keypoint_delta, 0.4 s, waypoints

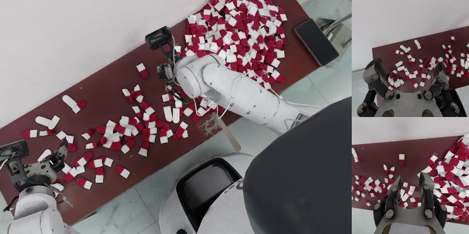R -30 919 322, -39 83 40, 83 13 54, 43. L -353 822 63, -26 59 77, 95 -1 32, 120. Camera 1037, 0 98 17, 100 0 0

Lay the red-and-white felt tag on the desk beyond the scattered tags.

R504496499494497499502499503
